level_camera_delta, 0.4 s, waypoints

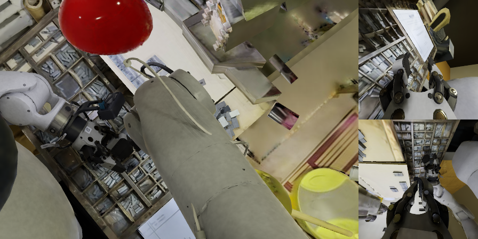R -54 789 122, -16 99 6, -72 -8 -69, 2. L -123 973 89, 81 31 -50, -18 -67 -72, 42. Camera 952, 0 98 18, 100 0 0

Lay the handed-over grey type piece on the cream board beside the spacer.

R527495558517523505498 L467545542499485551501
